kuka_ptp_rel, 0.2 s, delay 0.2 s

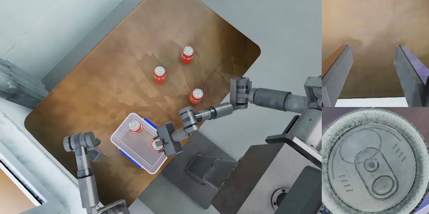R joints 135 -97 -139 -84 33 85 -1, 379 86 119, 27 45 -85, 86 -51 0, 65. L joints -144 -85 143 -58 -46 98 49, 600 298 151, -10 0 -100, -99 -3 10, 33. Camera 337 107 1316, 13 -15 -98, -78 -63 0

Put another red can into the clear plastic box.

R: PTP_REL {A1 -0.09, A2 -0.05, A3 -0.11, A4 0.37, A5 0.12, A6 -0.52, A7 -0.50}
R: GRIP(80.0)
L: GRIP(32.3)
